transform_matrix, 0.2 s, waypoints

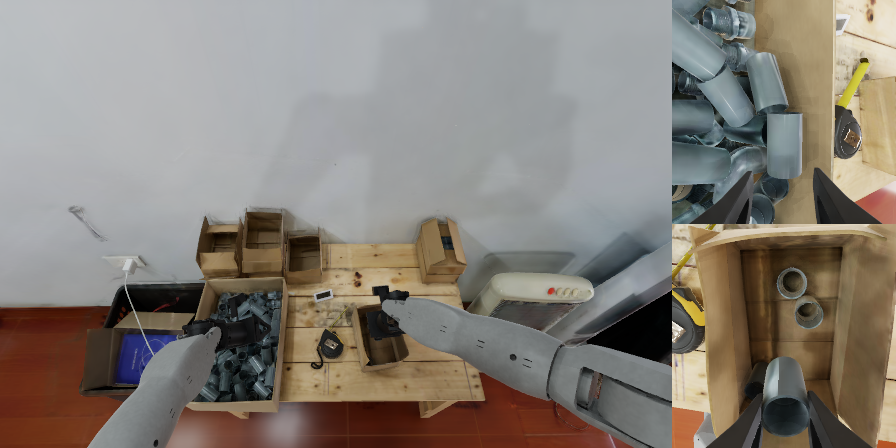R 481 -74 148, 10 7 -99, 14 -99 -6, 26. L 487 264 132, 35 -53 -78, 2 -82 57, 37. Base. Camera 159 60 1084, 60 -1 -80, 0 -100 1
right matrix: 0.986 0.137 0.097 0.481 0.130 -0.989 0.073 -0.074 0.106 -0.060 -0.993 0.148; gripper: 0.026
left matrix: 0.938 0.018 0.347 0.487 0.211 -0.823 -0.528 0.264 0.276 0.568 -0.775 0.132; gripper: 0.037
base: 0.000 0.000 0.000

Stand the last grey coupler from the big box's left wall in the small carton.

right matrix: 0.987 0.136 0.084 0.483 0.131 -0.989 0.069 -0.078 0.092 -0.057 -0.994 0.142; gripper: 0.016
left matrix: 0.937 0.014 0.350 0.487 0.207 -0.829 -0.520 0.266 0.283 0.559 -0.779 0.130
